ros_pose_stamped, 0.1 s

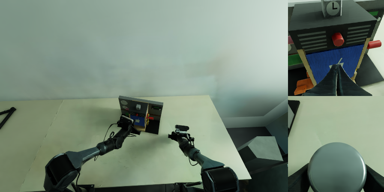R 324 -309 94, 69 -13 -71, -18 -98 1, 67. L 377 5 181, 80 -43 -42, -48 -88 -1, 0. Camera -54 -41 936, 66 -3 -75, -3 -100 1
right_pose: {position: {x: 0.3239, y: -0.3089, z: 0.0937}, orientation: {x: 0.921, y: -0.082, z: 0.380, w: 0.038}}
right_gripper: {position: 0.0670}
left_pose: {position: {x: 0.3768, y: 0.0048, z: 0.1810}, orientation: {x: 0.817, y: -0.211, z: 0.522, w: 0.126}}
left_gripper: {position: 0.0000}

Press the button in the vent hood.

right_gripper: {position: 0.0265}
left_pose: {position: {x: 0.3769, y: -0.0005, z: 0.1936}, orientation: {x: 0.817, y: -0.209, z: 0.520, w: 0.131}}
